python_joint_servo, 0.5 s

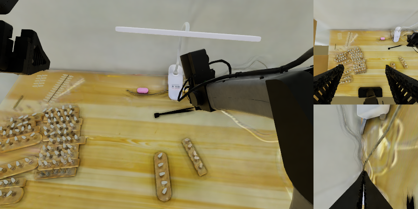R joints 24 114 65 1 26 108, 472 -104 55, 72 -17 -67, -68 0 -73, 3. L joints 11 77 100 -84 7 11, 279 268 323, 50 -2 -87, -3 -100 0, 94. Camera 43 -10 559, 56 9 -83, 9 -100 -4
right.servo_j([0.419, 1.992, 1.128, 0.024, 0.455, 1.883])
right.gripper.move(0.003)
left.servo_j([0.199, 1.342, 1.746, -1.458, 0.123, 0.198])
left.gripper.move(0.094)

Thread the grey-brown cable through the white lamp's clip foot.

right.servo_j([0.486, 2.104, 1.203, -0.036, 0.519, 1.944])
right.gripper.move(0.000)
